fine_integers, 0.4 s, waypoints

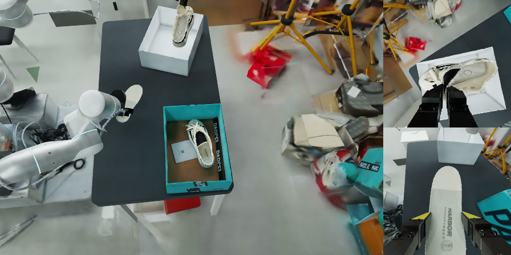R 665 -182 175, 12 44 -89, 97 -25 0, 56. L 983 383 299, 3 4 -100, -51 -86 -5, 6. Camera 937 -920 1392, 3 46 -89, 100 -7 0
66531,-18199,17545,-22181,-17138,-5411,5627,98265,38266,29907,-29814,8250,-324,639

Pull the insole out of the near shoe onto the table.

66540,-18194,17560,-22204,-17125,-5415,1652,98227,38468,14543,-29763,8238,-300,0
